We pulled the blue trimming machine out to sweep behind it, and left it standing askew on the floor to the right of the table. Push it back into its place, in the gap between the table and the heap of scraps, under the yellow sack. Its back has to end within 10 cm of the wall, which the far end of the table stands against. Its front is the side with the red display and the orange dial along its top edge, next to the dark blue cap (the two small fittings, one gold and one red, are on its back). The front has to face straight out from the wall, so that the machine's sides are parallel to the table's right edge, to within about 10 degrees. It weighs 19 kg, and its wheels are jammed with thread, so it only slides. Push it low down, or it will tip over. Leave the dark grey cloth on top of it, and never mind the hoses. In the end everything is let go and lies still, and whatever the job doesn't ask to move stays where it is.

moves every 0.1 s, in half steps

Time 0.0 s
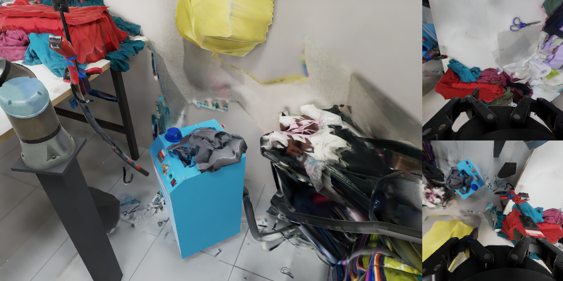C540 R404564524507587549401499515088 L244562549509588547402501518087

R512508485498502500500
R526514471
R543524449496504501500
R551528440494504501500
R565538424492508501500
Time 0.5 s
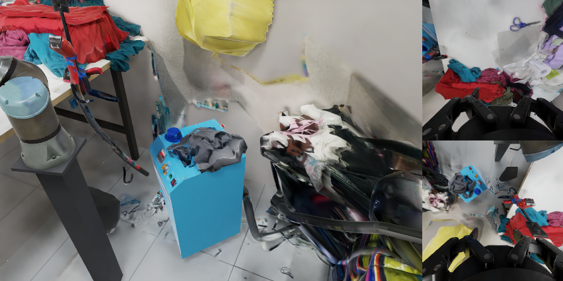C540 R412569515508589546402499518088 L244562549509588547402501518087

R574542415492508501500
R583546406492510503500
R583546406490508503500
R584546404490508503500
R582548404490508503500
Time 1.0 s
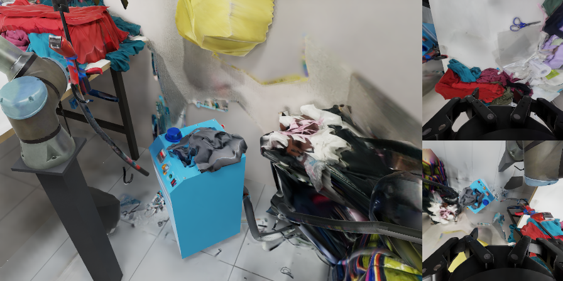C540 R431579494510592538403500525088 L244562549509588547402501518087

R579556408492508503500
R577566412490508503500
R569582421490508503500
R562594428490510503500
R558604433492510503500
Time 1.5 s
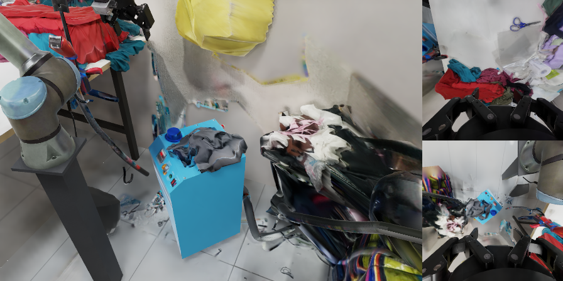C540 R447596475510595530405500532088 L244562549509588547402501518087

R557606435492508503500
R555606437491508505500
R553606437489508505500
R553604437492508503500
R553602439492508503500
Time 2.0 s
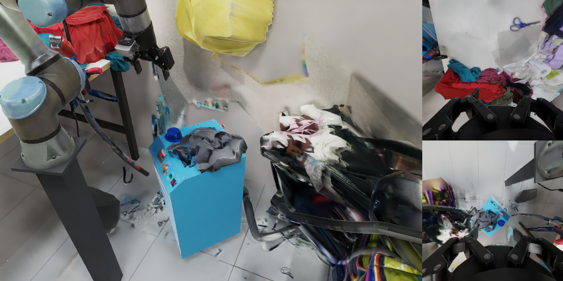C540 R460620461509597523407500538088 L244562549509588547402501518087

R545588448494508503500
R538576455494506503500
R520542474
R508518489
hold
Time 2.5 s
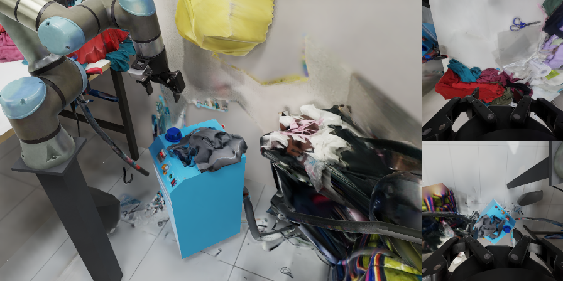C540 R466632454509598519409500541088 L244562549509588547402501518087

hold
hold
R505520495500500500460
R509540491500500500460
R517564482502498498460
R519574480504496499460
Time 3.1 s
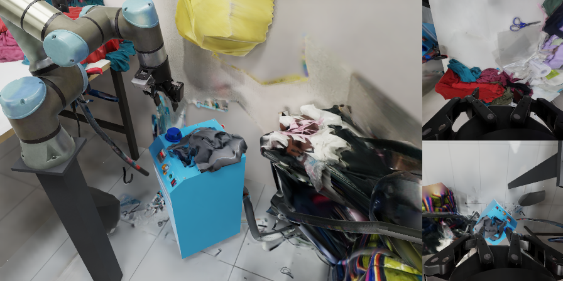C540 R468640452509598520408500540051 L244562549509588547402501518087

R524596473506494499460
R526610471506494497460
R529622468508492497470
R528622470508492497485
R531624468510490497495
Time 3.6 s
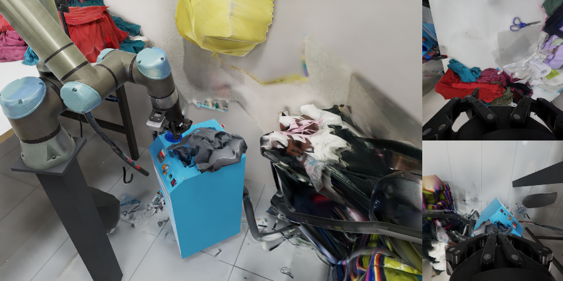C540 R474666445509596526406500534000 L244562549509588547402501518087

R529624468511492495500
R528624470511490495500
R526624471510490497500
R521626481512488498500
R516628486513490496500
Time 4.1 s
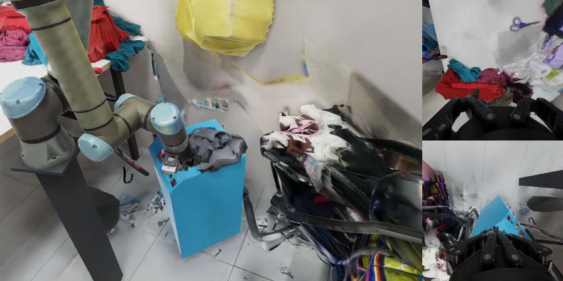C540 R480694439510593536404500527000 L244562549509588547402501518087

R506630501513490496500
R501630506512490498500
R496630512512488498500
R497630510512488498500
R494632511512488498500
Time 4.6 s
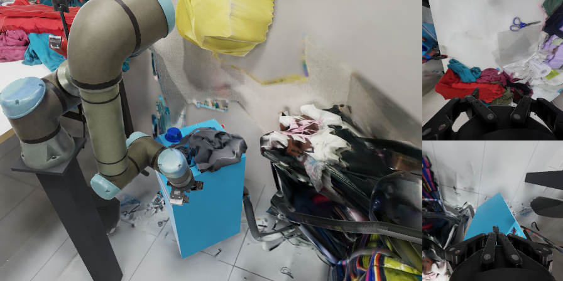C540 R480724440508589546402500518000 L244562549509588547402501518087

R494632511512490498500
R496632512512490498500
R496630512512490498500
R496630512512490498500
R492630511512490500500
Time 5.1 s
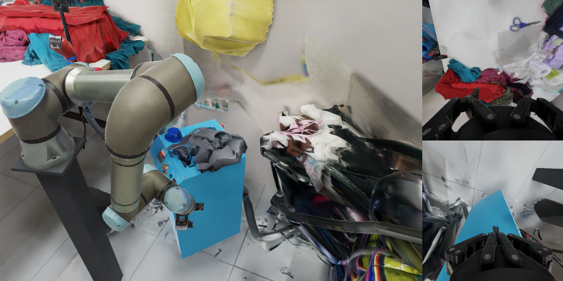C540 R479754443505584555400500509000 L244562549509588547402501518087

R494630511510490499500
R494630511510490499500
R494622513510492499500
R494616511508494499500
R494596511506496501500
